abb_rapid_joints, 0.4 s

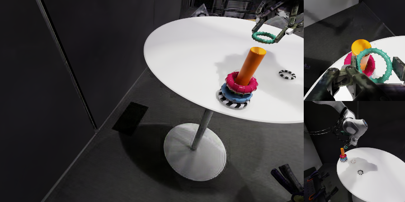R joints -14 18 4 -113 42 107 49, 550 57 217, -12 70 -70, 99 15 -2, 63. Camera 284 527 414, 62 -29 -73, -42 -91 1
MoveAbsJ [-14.5,18.3,3.8,-113.0,42.2,107.2,49.5], vmax, fine, tool0;
g_MoveTo 62.6;

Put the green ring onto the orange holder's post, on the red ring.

MoveAbsJ [-13.0,15.1,5.1,-116.5,42.2,107.6,47.7], vmax, fine, tool0;
g_MoveTo 22.1;
